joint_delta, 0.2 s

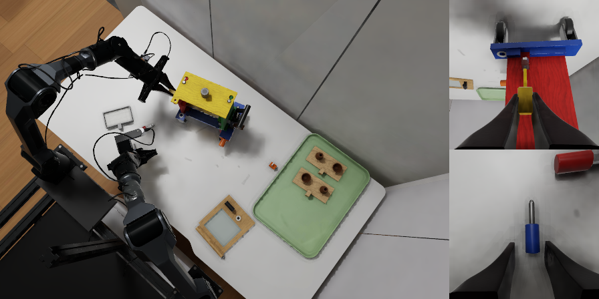R joints 68 132 -87 -9 33 18, 181 148 24, 16 26 -95, 85 -52 0, 32. L joints 1 115 -76 -52 57 -73, 414 168 153, 18 -68 -72, 97 25 1, 14. Camera 204 -239 1191, 16 14 -98, 64 -77 0

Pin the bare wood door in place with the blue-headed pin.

R496512487497492505501 L493504500489492500486
